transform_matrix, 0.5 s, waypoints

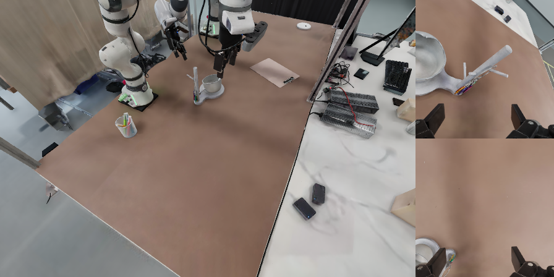R 613 -584 453, -7 1 -100, -4 -100 0, 88. L 197 -303 241, 67 -46 -58, -1 -79 61, 88. Camera 859 -1144 868, -30 51 -81, 87 49 -2
right matrix: 0.997 -0.043 -0.068 0.613 -0.043 -0.999 0.007 -0.584 -0.068 -0.004 -0.998 0.453; gripper: 0.088
left matrix: 0.739 -0.010 0.674 0.197 0.405 -0.792 -0.456 -0.303 0.539 0.610 -0.581 0.241; gripper: 0.088

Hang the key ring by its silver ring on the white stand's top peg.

left matrix: 0.738 -0.011 0.675 0.197 0.403 -0.795 -0.453 -0.302 0.541 0.606 -0.583 0.240
